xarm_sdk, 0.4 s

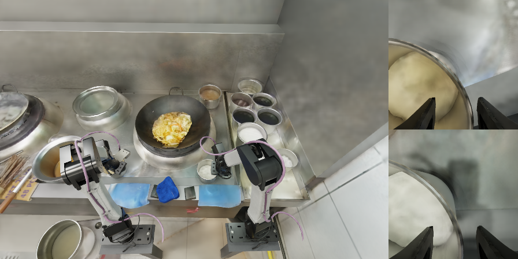R 311 -156 20, 26 5 -96, -9 -99 -7, 38. L 339 392 26, 29 -3 -96, -43 -90 -10, 37. Camera -128 -9 917, 64 -2 -77, -2 -100 1
right.set_servo_cartesian([310.8, -155.7, 20.3, -175.6, -14.7, -6.1])
right.set_gripper_position(361)
left.set_servo_cartesian([339.5, 392.1, 26.0, -173.9, -15.6, -27.2])
left.set_gripper_position(352)

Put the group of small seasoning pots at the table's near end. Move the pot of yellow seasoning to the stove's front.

right.set_servo_cartesian([312.8, -157.3, 19.9, -174.8, -14.6, -6.0])
right.set_gripper_position(363)
left.set_servo_cartesian([333.3, 385.2, 20.5, -174.6, -14.6, -26.6])
left.set_gripper_position(356)
